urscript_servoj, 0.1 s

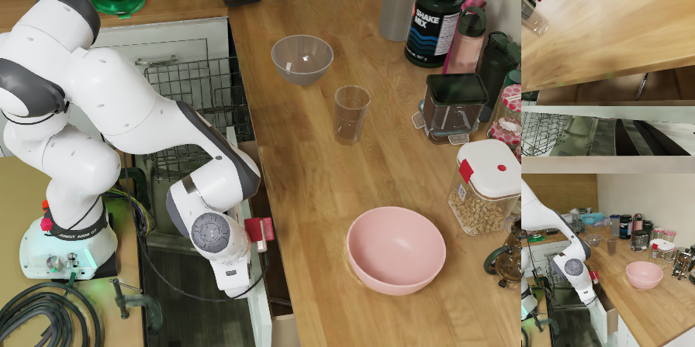R joints 48 -11 -82 -159 42 152 -23, 339 -134 210, 24 41 -88, -4 -90 -44, 24. Camera 206 -950 1436, 13 65 -75, 98 -20 0
servoj([0.8445, -0.1931, -1.4390, -2.7763, 0.7302, 2.6530, -0.3990])
rq_move(183)

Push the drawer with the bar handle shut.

servoj([1.1816, -0.2461, -1.7142, -2.7196, 0.8570, 2.7727, -0.4843])
rq_move(182)
